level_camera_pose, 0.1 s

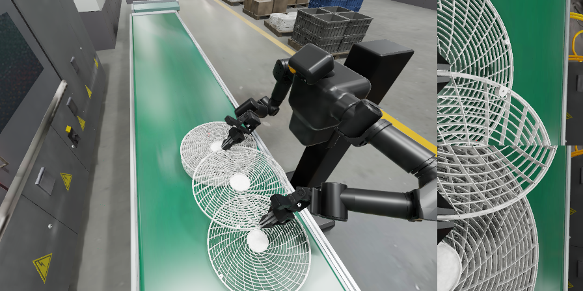R 29 797 755, -66 72 -22, -32 0 95, 7. L 178 798 324, -66 72 -22, -32 0 95, 7. Camera 973, 0 72 69, 100 0 0
R507699439434572478468500595007 L545700331434572478468500595007

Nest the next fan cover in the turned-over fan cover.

R508699435435572476466500594000 L547700327435572476466500594000
